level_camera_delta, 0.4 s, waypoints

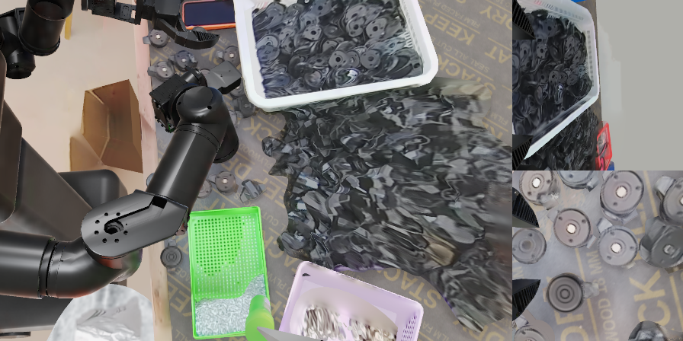R -132 1044 455, -1 100 1, 66 1 -75, 56. L -55 862 642, 96 26 -7, -7 0 -100, 94. Camera 1071, 0 93 36, 100 0 0

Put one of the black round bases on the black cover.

R486508501500497499501
